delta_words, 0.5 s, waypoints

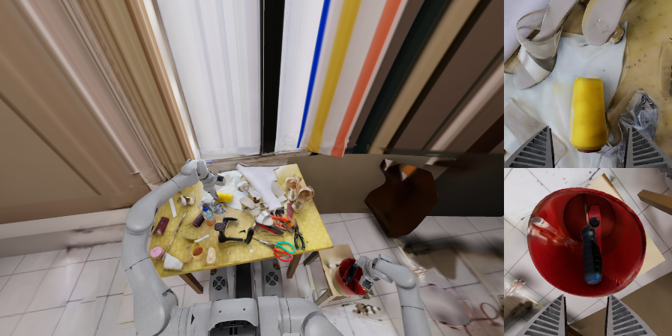R 560 1119 333, 22 93 30, -81 0 59, 45. L -235 970 737, 15 95 27, -13 29 -95, 80. Camera 1121, -2 72 69, 100 3 0

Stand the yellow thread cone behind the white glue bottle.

R open 1 L right 13 down 113 away 34 tipaway 0 open 2
